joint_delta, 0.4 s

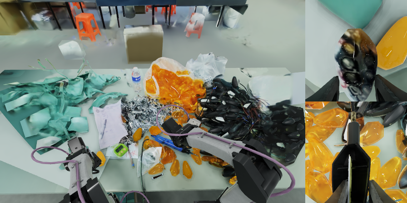R joints 37 94 59 -43 45 71, 323 -132 133, 55 -47 -70, -64 -77 1, 20. L joints 36 72 35 -39 -4 -14, 181 374 68, 17 20 -96, 77 -64 0, 37. Camera -62 75 827, 67 -2 -74, -2 -100 0

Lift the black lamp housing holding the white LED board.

R517427427635420352495 L528578435632499490494
